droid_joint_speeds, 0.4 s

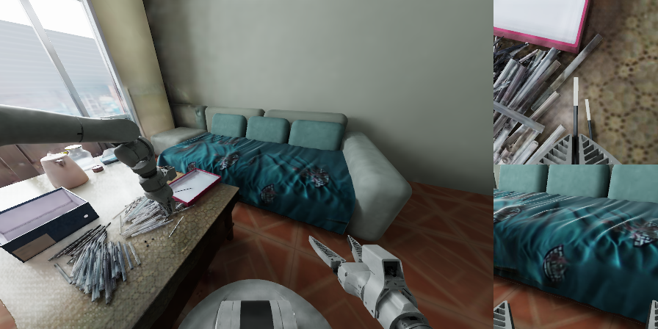R joints -128 4 7 -162 4 -16 6, 333 -257 134, 93 0 -37, 0 -100 0, 119. L joints -74 61 140 -94 -119 60 16, 511 375 84, 17 1 -98, -27 -96 -5, 2. Base. Camera 37 23 593, 87 0 -49, 0 -100 -1

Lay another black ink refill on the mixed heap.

[0.00, 0.00, 0.00, 0.00, 0.00, 0.00, 0.00, 0.01, -0.02, -0.07, 0.03, 0.23, -0.08, 0.03, 0.14, 1.00, 0.000, 0.000, 0.000]
